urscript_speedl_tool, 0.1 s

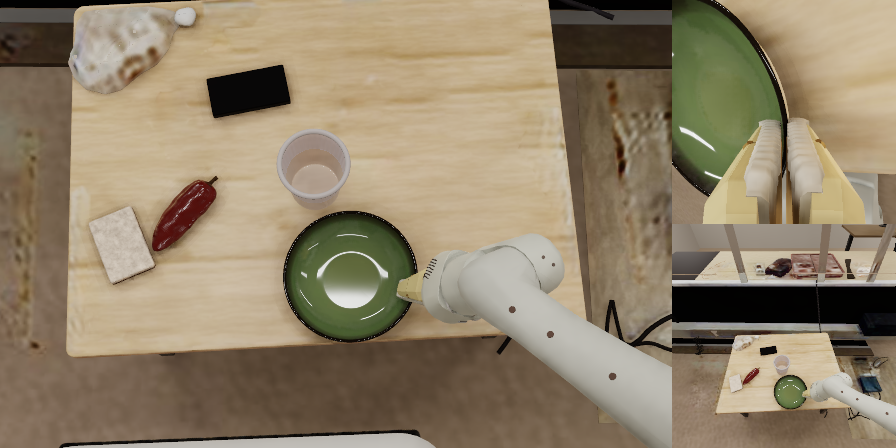R 107 1310 234, -40 91 10, 89 42 -20, 9. Camera 1355, 0 97 25, 100 0 0

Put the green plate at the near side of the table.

speedl(in_tool([0.000, 0.004, 0.018, 0.00, 0.00, 0.00]), a=5)
rq_move(254)
